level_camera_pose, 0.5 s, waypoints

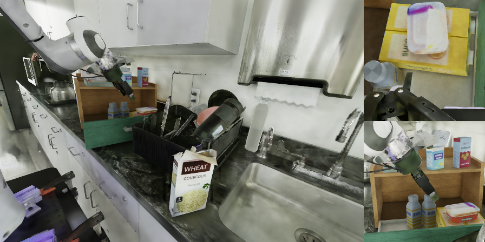R -252 147 731, 37 82 44, 69 7 -72, 88. Camera 352, 3 32 95, 100 -9 0
R437537433537582544569507428088

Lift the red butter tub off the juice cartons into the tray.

R444545441520588544572517432088
